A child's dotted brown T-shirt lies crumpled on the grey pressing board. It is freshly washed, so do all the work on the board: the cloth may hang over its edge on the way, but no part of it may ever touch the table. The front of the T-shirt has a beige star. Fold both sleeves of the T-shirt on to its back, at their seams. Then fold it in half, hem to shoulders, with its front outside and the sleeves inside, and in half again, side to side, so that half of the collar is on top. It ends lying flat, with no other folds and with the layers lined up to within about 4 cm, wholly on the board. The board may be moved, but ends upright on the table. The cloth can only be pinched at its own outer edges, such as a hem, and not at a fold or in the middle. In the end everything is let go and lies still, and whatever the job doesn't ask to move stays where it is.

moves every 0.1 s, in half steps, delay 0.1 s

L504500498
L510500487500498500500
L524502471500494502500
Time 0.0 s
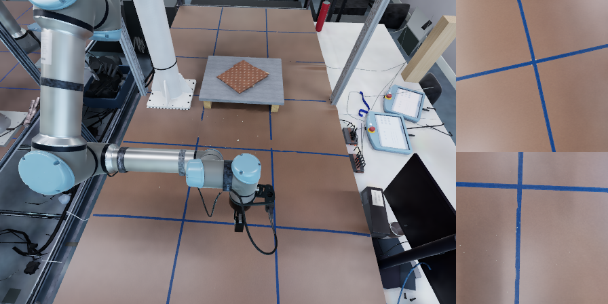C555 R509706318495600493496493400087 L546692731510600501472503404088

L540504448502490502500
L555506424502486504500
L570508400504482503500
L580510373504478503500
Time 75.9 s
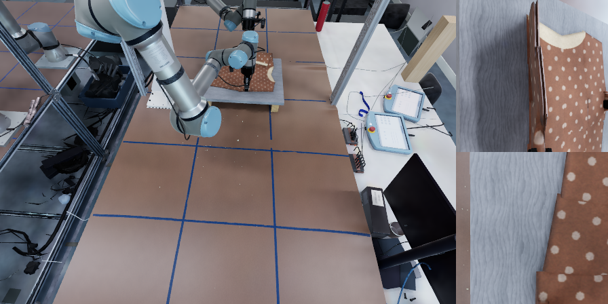C555 R528725510500600500509500600012 L531710582495578438493438422012

R502500488 L501508504
R502500488 L500508502
R502500488 L498506502498500500490
R503498490 L498506502
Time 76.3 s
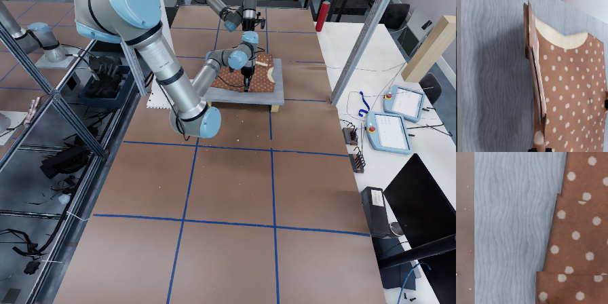C555 R528725509500600500509500600012 L531711583494578437493437423012

R503498490 L498506502
R503498490 L500506502
R503498490 L500506502
R502498488 L500506502498500500490
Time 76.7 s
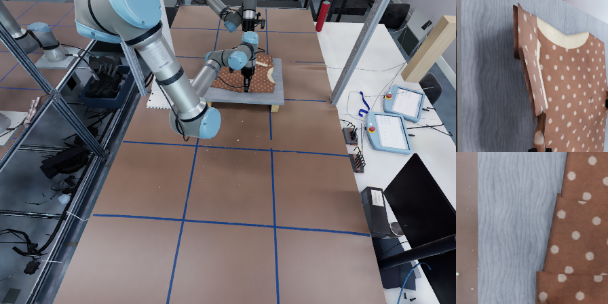C555 R528725508500600500509500600012 L531712583494577437493436423012

R503498490 L500506502
R503500492 L500504502
R503500494
R503500496
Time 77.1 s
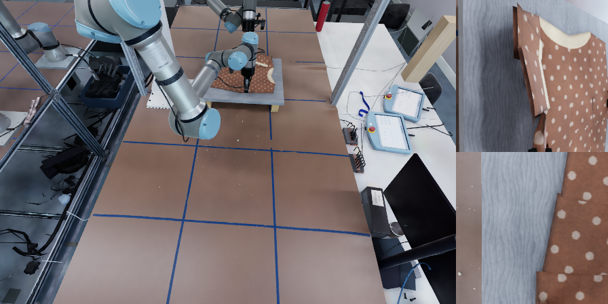C555 R528725507500600500509500600012 L531712583494577436493436424012

R503498496
R504498498
R502498498
hold
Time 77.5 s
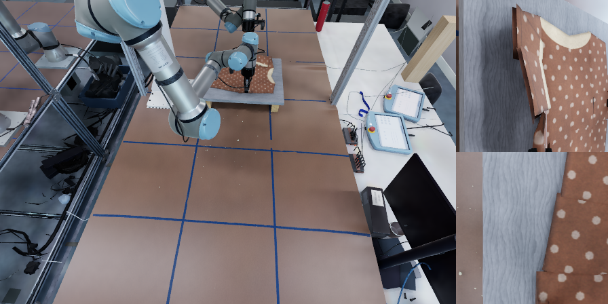C555 R528725507500600500509500600012 L531712583494577436493436424012

hold
hold
hold
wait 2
L500500500500500500525
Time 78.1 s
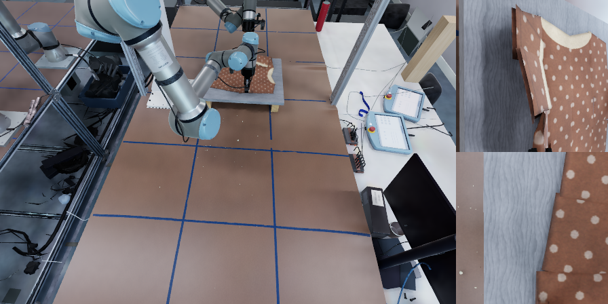C555 R528725507500600500509500600012 L531712583494577436493436424012

L500500500500500500525
L500500498500500500525
L500500498500500500525
L500500500500500500516
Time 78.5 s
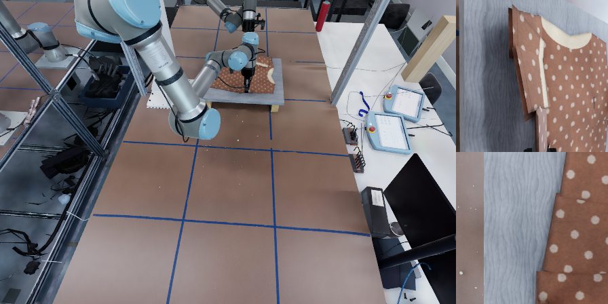C555 R528725507500600500509500600012 L531712583494577436493436424028

L500500500
L500500500
hold
hold
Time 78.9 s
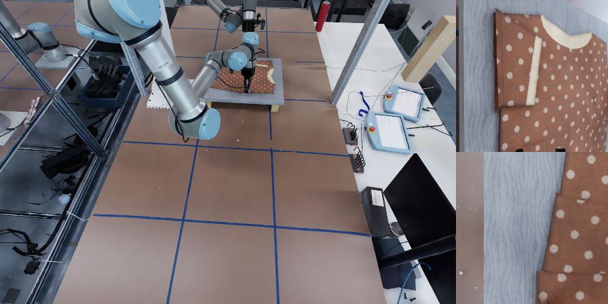C555 R528725507500600500509500600012 L531713583494577436493436424037

hold
hold
hold
hold
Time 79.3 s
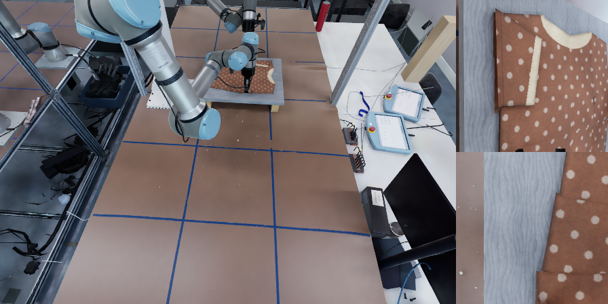C555 R528725507500600500509500600012 L531712583494577436493436424037

L499488506
L500478512
L501470520
L503462526
L504460528
L504458530
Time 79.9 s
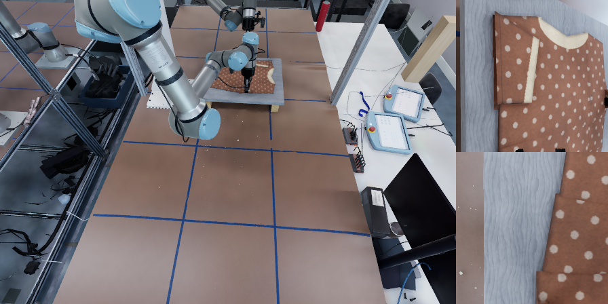C555 R528725507500600500509500600012 L531709585494577436493436424037

L505468524
R502488502 L499474526
R502478504498500500490 L496480531504498499500
R501466506496500501490 L490484536506498499500
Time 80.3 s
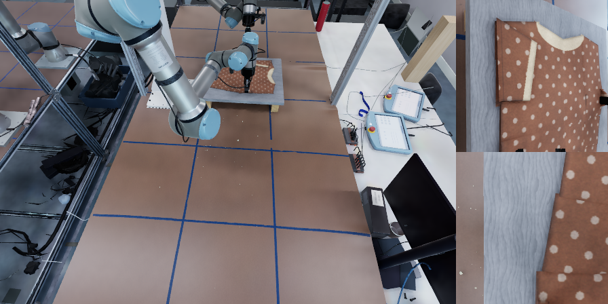C555 R528725507500600500509500600012 L531705587494577436493436424037

R503456508 L489484540508498499500
R505450507494500501490 L487486542510500499500
R505448507494500501490 L486486544510500499500
R505458505 L490488534508500499500
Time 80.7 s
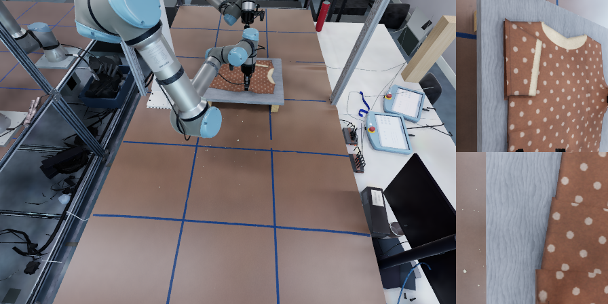C555 R528721508500600498509502600012 L529703592495578438493438422037

R505464507492502501490 L489488536508500499500
R505468509488502502490 L489488536508500501500
R506468513484500502490 L487486540508500501500
R506468515482500502490 L486486544508500501500
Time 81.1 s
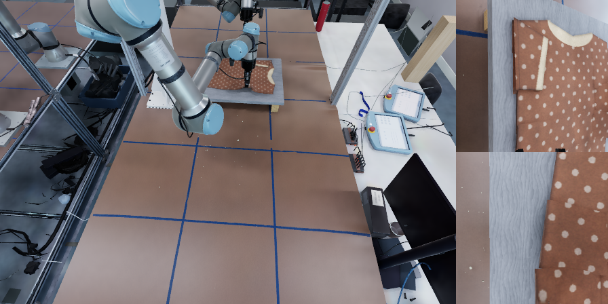C555 R528716509499600495509505599012 L528702596495581441493441420037

R504470518480500503490 L484484546510500499500
R502474516482500502490 L485486542508500499500
R502476518480500503490 L485486542510498499500
R503476520480500503490 L485486542510498499500
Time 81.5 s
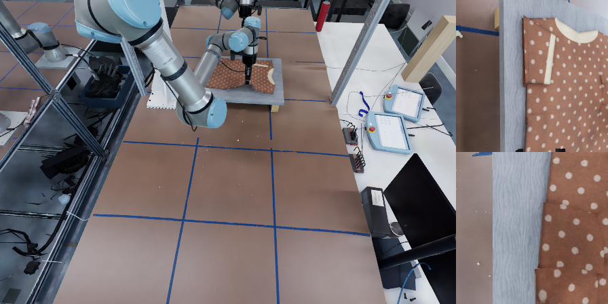C555 R529713511498599487509513599012 L526700601495583444492444418037

R503478522480500503490 L486486544510498499500
R503476524480500503490 L486486546510500499500
R503476526478500503490 L486484546510500499500
R503480524482500502490 L487486542508500499500
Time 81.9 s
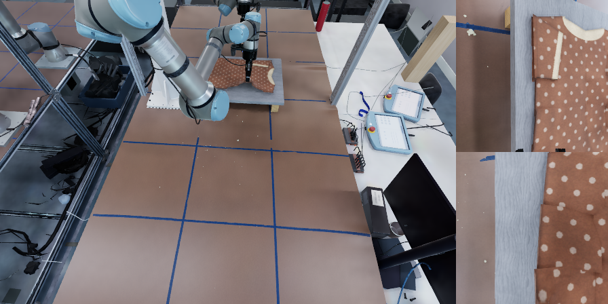C555 R529710513497598479509521597012 L524699605495585447492447415037

R504480528478500503490 L490490532506500499500
R504482532476500503490 L495494521
R505480538474500503490 L498496512
R503480540472500504490 L499498506
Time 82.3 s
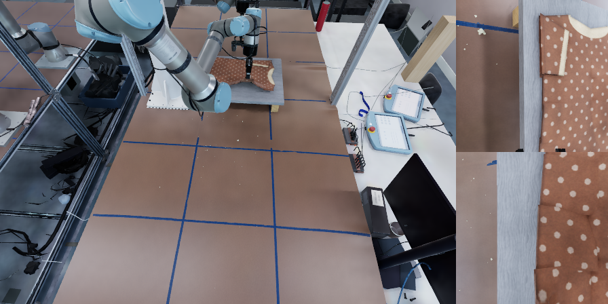C555 R529708516496595470509530595012 L523697609496586450492449414037

R503484542472500504490 L501498504
R504486544470498504490
R504490546470498504490
R506492546470500504490
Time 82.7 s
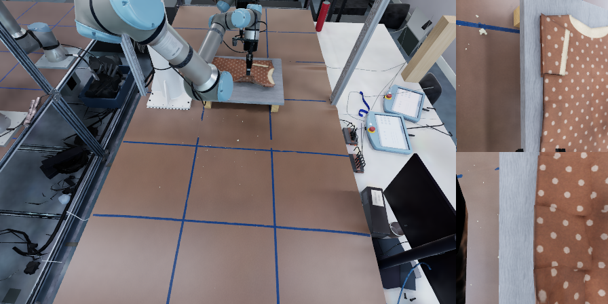C555 R530706521495591459508541591012 L523697610496586450492450414037

R506496548476500503490
R506500548480500503490
R506504548482500502490
R504506548484500502490
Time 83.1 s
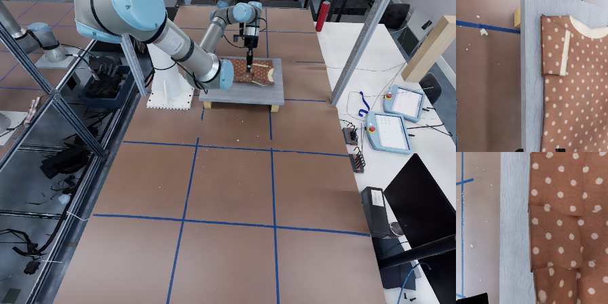C555 R531706526493586449507551586012 L523697610496587450492450414037

R504506546486500502490
R503506542488500502490
R505508538492500501490
R504510534
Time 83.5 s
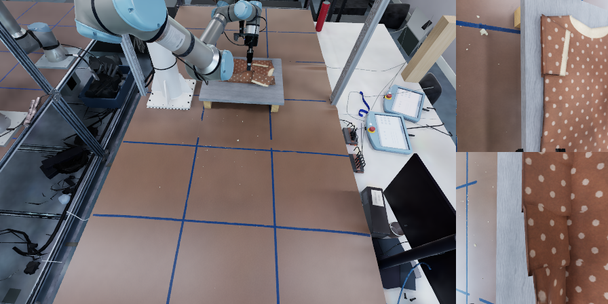C555 R531707532493583444507556582012 L523697610496587450492450414037

R504512530
R504512528
R503512524
R503512522
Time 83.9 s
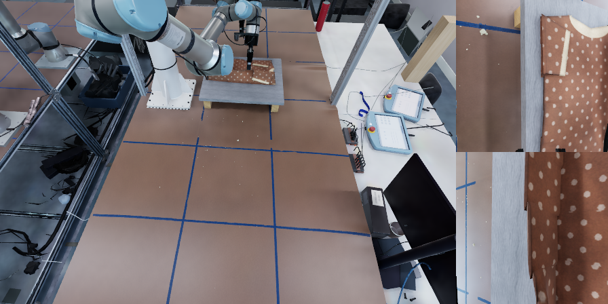C555 R532708535492582443507558581012 L523697610496586450492450414037

R503510520
R502510518
R502508518
R502508516
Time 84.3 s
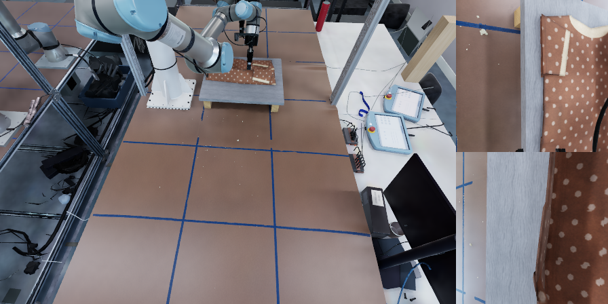C555 R532710537492582443507558581012 L523697610496586450492450414037

R502506514
R502506514
R502504512
R502504512
